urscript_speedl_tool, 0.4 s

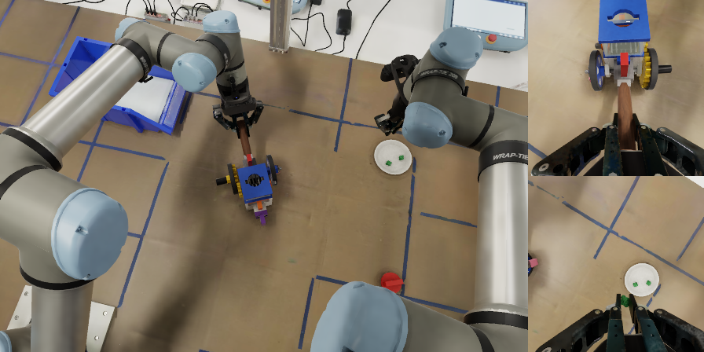R 316 777 372, -1 100 0, 96 0 29, 15. L -57 873 408, 12 90 -41, -98 3 -22, 23. Camera 972, 0 95 31, 100 0 0

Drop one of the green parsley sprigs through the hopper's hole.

speedl(in_tool([-0.008, -0.324, 0.037, 0.00, -0.01, -0.10]), a=5) # right
rq_move(255) # right
speedl(in_tool([0.000, 0.000, 0.000, 0.00, 0.00, 0.00]), a=5) # left
rq_move(255) # left
